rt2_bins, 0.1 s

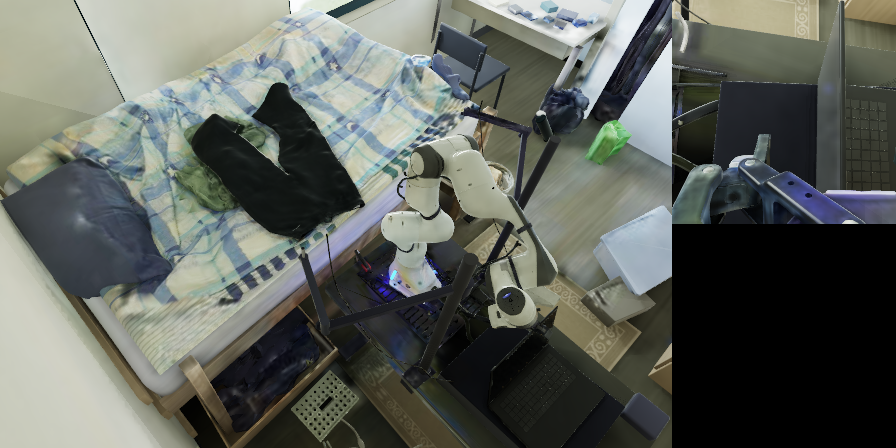R -479 -16 251, -18 -49 -85, -98 0 21, 89. Camera -510 808 1568, 45 -38 -81, -65 -76 -1

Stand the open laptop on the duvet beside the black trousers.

0 128 128 128 128 128 128 0
